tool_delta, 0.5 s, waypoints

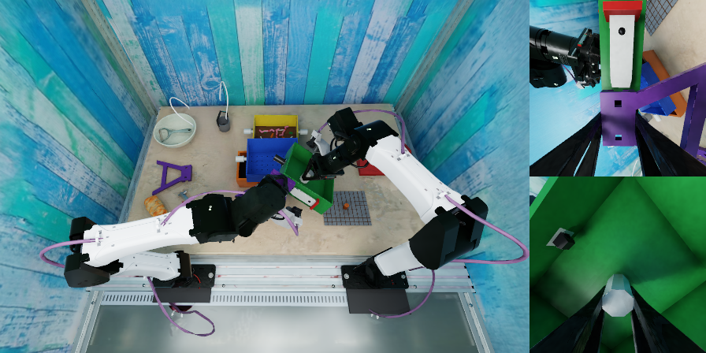R 117 641 361, -59 81 -2, 76 56 33, 26. L 26 565 300, 45 48 75, -47 84 -25, 40. Camera 852, -2 87 49, 100 2 0

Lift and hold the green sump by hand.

R500500501500500500474 L513502506500500499460
